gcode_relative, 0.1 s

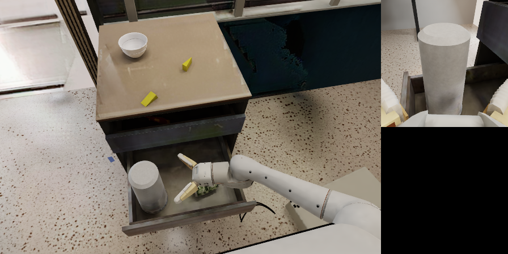R 508 35 -173, 26 94 -22, 96 -26 0, 172. Camera 152 48 669, 56 -13 -82, -23 -97 0

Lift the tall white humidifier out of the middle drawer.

G91 G1 X0.0 Y1.7 Z-0.4
